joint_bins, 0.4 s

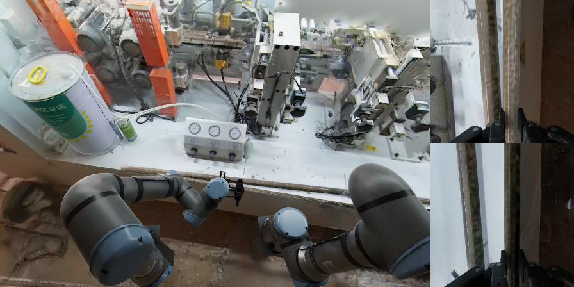R joints -171 -102 -130 -28 112 26, 45 -779 653, 40 -11 -91, -88 23 -42, 19. L joints -140 -95 -142 -13 104 57, 228 -73 651, 40 -10 -91, -88 23 -41, 19. Camera -181 -18 1687, 53 -3 -85, -8 -100 -1

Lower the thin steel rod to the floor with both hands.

121 117 138 126 132 120 0 114 118 132 132 136 115 0
